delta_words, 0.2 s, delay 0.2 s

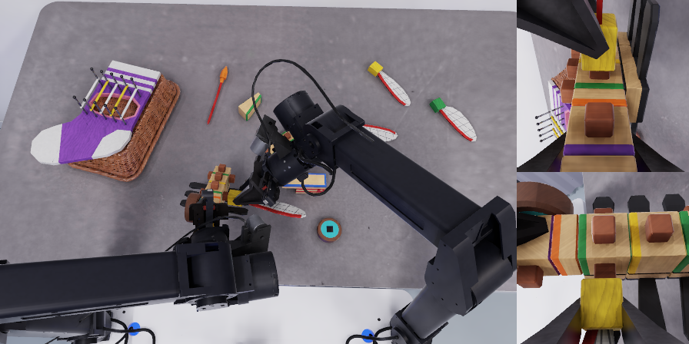R -31 660 235, -76 57 -32, 13 61 78, 24. L -91 639 205, -16 58 80, -8 80 -59, 31. Camera 824, 0 92 39, 100 0 0

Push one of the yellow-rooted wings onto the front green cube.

R left 2 down 1 away 2 tipaway 1 close 15 L right 1 tipaway 0 close 15
